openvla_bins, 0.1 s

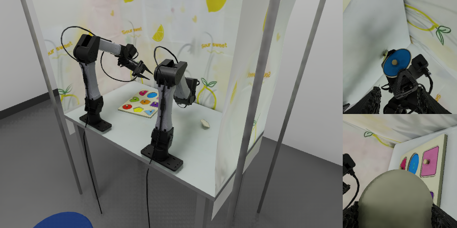R 11 -129 1408, -46 -25 85, 44 77 47, 59. L -127 -222 1445, 85 52 8, 53 -85 -5, 36. Camera 787, 0 -84 -54

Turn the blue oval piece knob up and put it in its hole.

128 127 128 129 125 133 51 131 131 128 122 128 128 93
